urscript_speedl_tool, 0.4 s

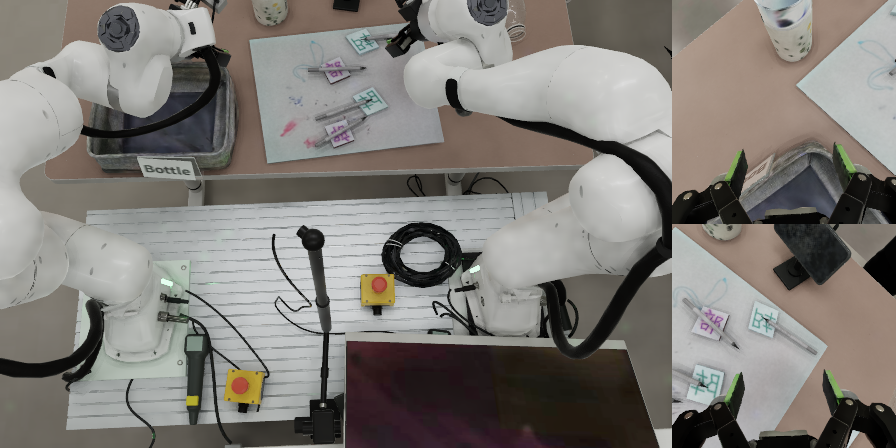R 141 1018 754, -26 83 48, 68 -19 70, 85. L -276 1026 723, 17 84 52, 86 13 -50, 88. Camera 1155, 0 95 30, 100 0 0

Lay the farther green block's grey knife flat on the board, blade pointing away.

speedl(in_tool([-0.004, 0.018, 0.078, 0.38, -0.25, -0.55]), a=5) # right
rq_move(66) # right
speedl(in_tool([0.000, 0.000, 0.000, 0.00, 0.00, 0.00]), a=5) # left
rq_move(0) # left
